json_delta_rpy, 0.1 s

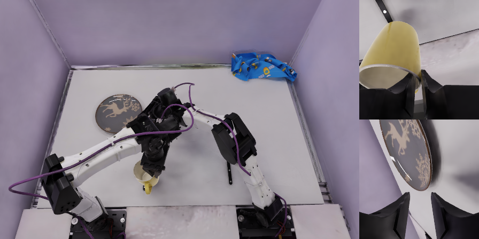R 411 159 64, 39 70 -60, -29 -53 -80, 34. L 127 88 159, 2 -5 -100, -25 -97 4, 7. Camera -160 3 980, 52 0 -85, -1 -100 -1

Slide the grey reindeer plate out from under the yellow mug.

{"right": {"position": {"x": -0.7, "y": -0.5, "z": -0.7}, "rotation": {"roll": -0.3, "pitch": 0.2, "yaw": 0.1}}, "left": {"position": {"x": 1.3, "y": 9.0, "z": 0.8}, "rotation": {"roll": 0.0, "pitch": 0.1, "yaw": -4.0}, "grip": 0.00}}
